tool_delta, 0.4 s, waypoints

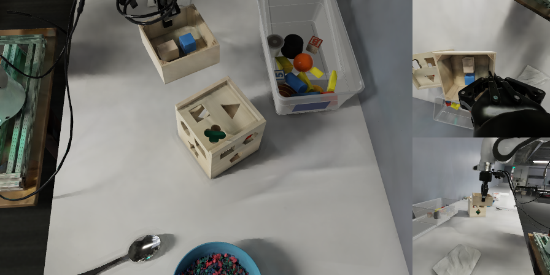R -90 648 617, 2 100 -1, -44 2 90, 5. Camera 842, 0 89 45, 100 0 0

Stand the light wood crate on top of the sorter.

R479347463498502510495
